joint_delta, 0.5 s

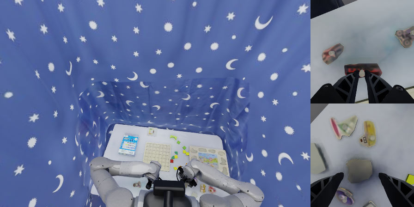R joints -54 -27 24 -132 -28 20 86, 213 -173 54, -10 1 -100, 72 69 -6, 67. L joints 31 -47 4 -131 37 -24 -86, 204 62 51, 1 0 -100, 40 92 0, 10. Camera -58 62 1242, 64 2 -77, 5 -100 2

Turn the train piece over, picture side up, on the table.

R528497426524488501456501 L471489569530533520557493
